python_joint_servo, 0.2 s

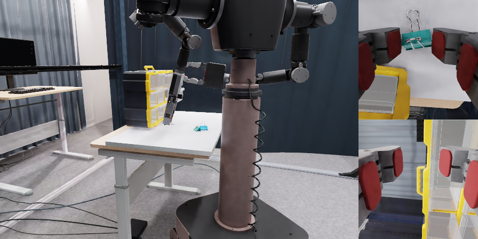R joints -91 88 -140 82 9 18 -98, 566 3 311, 67 73 14, 7 12 -99, 54. L joints -15 105 41 -91 -102 60 25, 331 205 54, 11 22 -97, -83 56 3, 40. Camera -808 679 355, 88 -42 -23, -43 -90 0
right.servo_j([-1.592, 1.544, -2.442, 1.438, 0.152, 0.311, -1.719])
right.gripper.move(0.054)
left.servo_j([-0.255, 1.830, 0.708, -1.585, -1.786, 1.050, 0.443])
left.gripper.move(0.040)

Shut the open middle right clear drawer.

right.servo_j([-1.569, 1.547, -2.459, 1.337, 0.164, 0.401, -1.720])
left.servo_j([-0.283, 1.835, 0.673, -1.580, -1.816, 1.085, 0.461])
left.gripper.move(0.039)
